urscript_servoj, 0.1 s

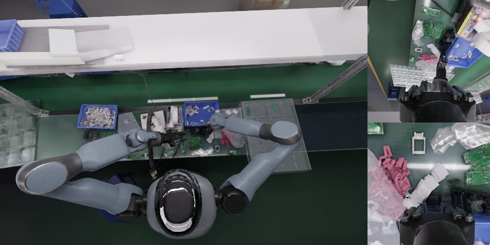R joints -131 -44 71 109 -28 22 -44, 424 -222 24, 14 0 -99, -3 100 0, 33. L joints 80 55 -53 -137 68 1 -15, 309 -37 299, 18 -74 -64, 97 23 0, 27. Camera 66 -18 1287, 31 -1 -95, -5 -100 0
servoj([-2.2873, -0.7624, 1.2467, 1.9020, -0.4843, 0.3859, -0.7647]) # right
rq_move(173) # right
servoj([1.3999, 0.9612, -0.9293, -2.3888, 1.1943, 0.0194, -0.2656]) # left
rq_move(188) # left

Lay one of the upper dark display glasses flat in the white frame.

servoj([-2.2901, -0.7692, 1.2488, 1.8962, -0.4763, 0.3797, -0.7650]) # right
rq_move(176) # right
rq_move(189) # left
